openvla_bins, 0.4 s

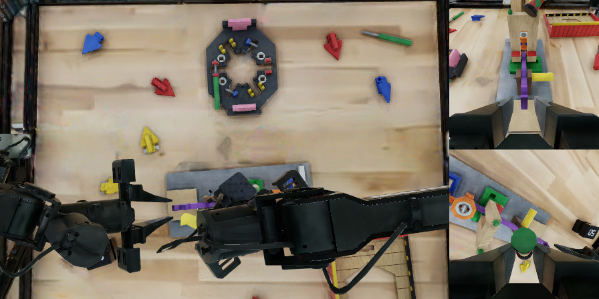R 27 117 668, -27 17 95, -77 56 -32, 19. L -104 108 750, 84 -3 55, 7 100 -5, 26. Camera 870, -3 -5 -100

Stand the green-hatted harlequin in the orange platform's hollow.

142 121 122 106 139 136 0 128 128 128 128 128 128 85
